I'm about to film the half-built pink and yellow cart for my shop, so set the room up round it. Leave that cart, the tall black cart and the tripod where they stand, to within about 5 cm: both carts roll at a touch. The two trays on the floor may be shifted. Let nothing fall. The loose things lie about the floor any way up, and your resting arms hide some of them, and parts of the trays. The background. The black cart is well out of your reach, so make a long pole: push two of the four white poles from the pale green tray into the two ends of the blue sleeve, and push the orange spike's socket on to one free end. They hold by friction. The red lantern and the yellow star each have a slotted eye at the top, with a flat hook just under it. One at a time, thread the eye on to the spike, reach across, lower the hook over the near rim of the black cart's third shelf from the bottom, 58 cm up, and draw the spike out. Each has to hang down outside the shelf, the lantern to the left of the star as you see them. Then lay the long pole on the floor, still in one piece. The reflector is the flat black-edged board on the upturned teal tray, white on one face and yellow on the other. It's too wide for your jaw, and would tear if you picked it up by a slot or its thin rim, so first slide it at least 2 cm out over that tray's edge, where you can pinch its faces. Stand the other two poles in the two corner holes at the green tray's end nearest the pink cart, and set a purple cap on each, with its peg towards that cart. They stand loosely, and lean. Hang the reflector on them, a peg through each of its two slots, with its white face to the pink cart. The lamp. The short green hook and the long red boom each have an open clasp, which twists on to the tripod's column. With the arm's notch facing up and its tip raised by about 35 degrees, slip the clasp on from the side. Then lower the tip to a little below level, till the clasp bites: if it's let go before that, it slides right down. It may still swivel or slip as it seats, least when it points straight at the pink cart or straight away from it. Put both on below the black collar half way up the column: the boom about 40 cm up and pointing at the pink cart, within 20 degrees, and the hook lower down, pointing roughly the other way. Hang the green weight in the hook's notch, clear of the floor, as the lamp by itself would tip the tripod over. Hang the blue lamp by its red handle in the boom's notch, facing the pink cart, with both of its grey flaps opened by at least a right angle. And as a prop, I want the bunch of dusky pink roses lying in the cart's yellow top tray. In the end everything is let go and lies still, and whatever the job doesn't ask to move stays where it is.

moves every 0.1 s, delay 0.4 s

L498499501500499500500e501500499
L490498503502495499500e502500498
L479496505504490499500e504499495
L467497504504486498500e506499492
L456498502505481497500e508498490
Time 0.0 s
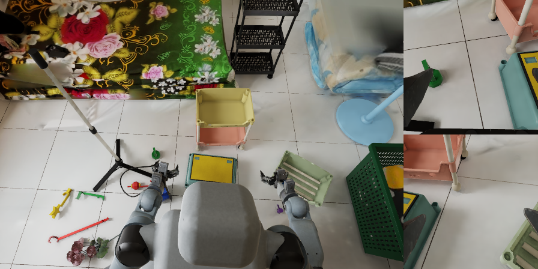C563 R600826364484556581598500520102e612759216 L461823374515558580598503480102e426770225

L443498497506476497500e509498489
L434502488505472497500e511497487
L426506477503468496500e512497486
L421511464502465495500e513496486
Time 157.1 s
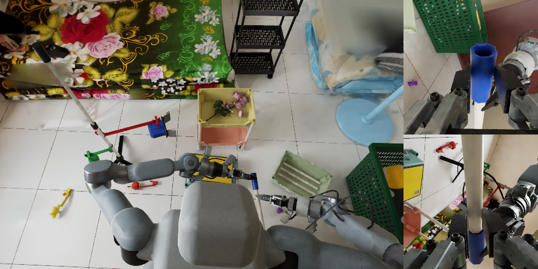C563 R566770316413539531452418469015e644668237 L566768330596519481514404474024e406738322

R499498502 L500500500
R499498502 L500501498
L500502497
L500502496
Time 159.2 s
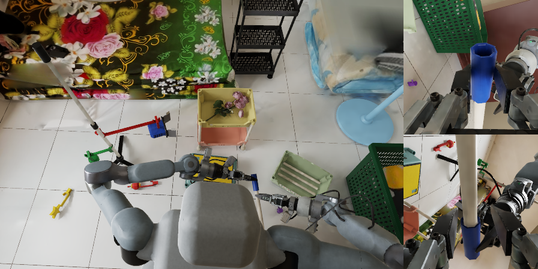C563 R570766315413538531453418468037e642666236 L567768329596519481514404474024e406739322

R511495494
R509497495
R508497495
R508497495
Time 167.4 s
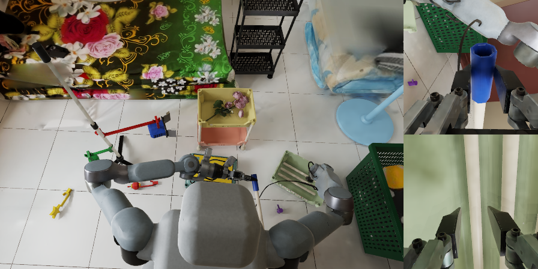C563 R674876371518595526449532420030e633738295 L567768329596519481514404474024e406737323

R504508499
R503508499
R503507498500500500491
R502506497500500500491
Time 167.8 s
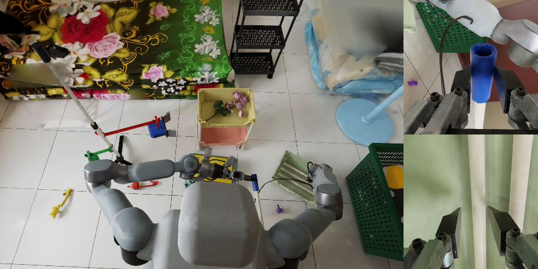C563 R676879373518595527449532420030e628743299 L567768329596519481514404474024e406737323

R503504496500501500472
R501502498500501500477
R500501498500500500487
R499501498500500500487
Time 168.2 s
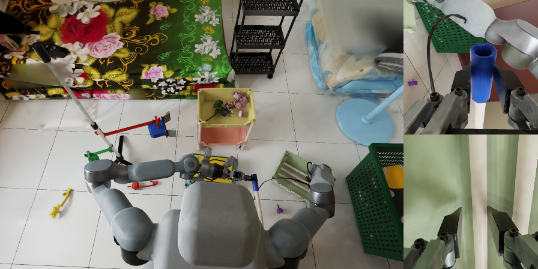C563 R677881373518595527449533420023e624747300 L567768329596519481514404474024e406737323

R499501498500500500487
hold
Re498500503
Re498500503
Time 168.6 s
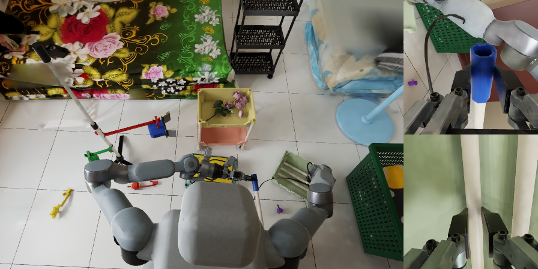C563 R677881373519594527449533421014e623747301 L567768329596519481514404474024e406737323

R500501498
hold
hold
hold
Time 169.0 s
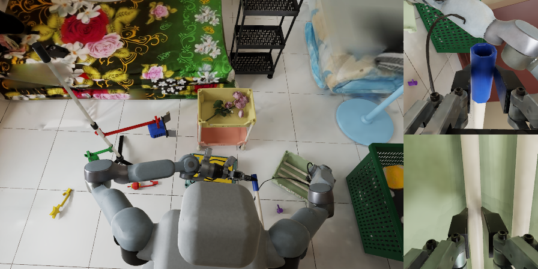C563 R677881373519594527448533421014e624747301 L567768329596519481514404474024e406737323

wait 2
R499486499 L490509498504498499490
R499471500 L480519497507496498490
R499466502 L478523493506496499490
R496466504 L476517493508496498490
R494465503 L472510495511496497490
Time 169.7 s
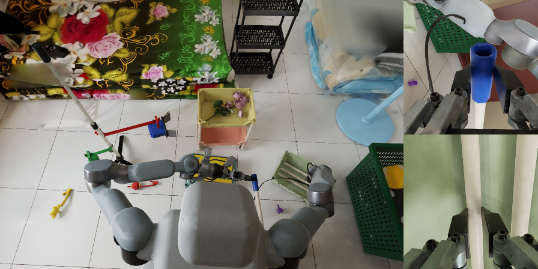C563 R677880372519595526449532420014e626743300 L566769330597519483513405471024e405738321

R498466503 L473510496509496499490
R492467502500500503490 L474509497510496499490e480497474
R485466501500500505490 L472509498512497498490e481497473
R488469502501500504490e512473490 L476508500510497498490
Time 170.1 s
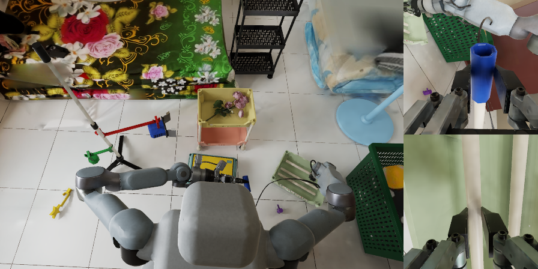C563 R677867372519594527449533421014e637730294 L555776330598517492513410459024e397737313

R480476502501500507490e509478492 L479513504510498499490
R471480500500500510490 L479519507512499499490
R473482500500500509490 L479524509511498500490
R473483500501500509490 L483528510509500501490
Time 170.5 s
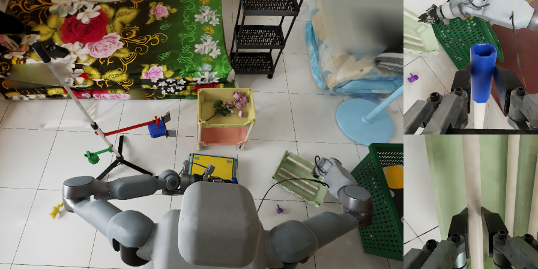C563 R673853372513596526447529421014e643719289 L544780330599516500513418444024e389735303

R469482501501501511490 L486531511509501501490
R473483501500501510490 L488529513509501501490
R473483502501500510490 L492530513508501502490
R469482501501501511490 L495530517508502502490e511516503
